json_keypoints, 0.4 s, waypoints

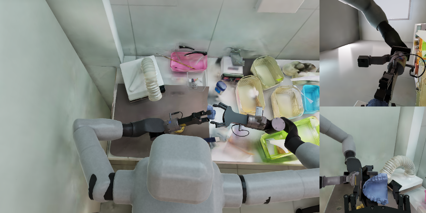R 309 -175 212, 17 98 8, 98 -18 5, 69. L 303 -149 208, 17 -91 39, -2 -40 -92, 55. Camera -31 46 1202, 35 1 -94, 2 -100 -1
{"right": {"points": [288.1, -292.9, 202.1, 264.7, -167.2, 209.4, 352.6, -183.0, 214.1]}, "left": {"points": [283.7, -40.6, 161.6, 302.8, -164.2, 174.1, 304.2, -134.6, 242.5]}}

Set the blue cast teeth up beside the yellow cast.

{"right": {"points": [289.5, -284.7, 202.7, 291.2, -163.5, 211.0, 328.2, -170.0, 212.9]}, "left": {"points": [283.9, -40.6, 161.6, 303.3, -156.2, 192.4, 303.9, -142.5, 224.1]}}
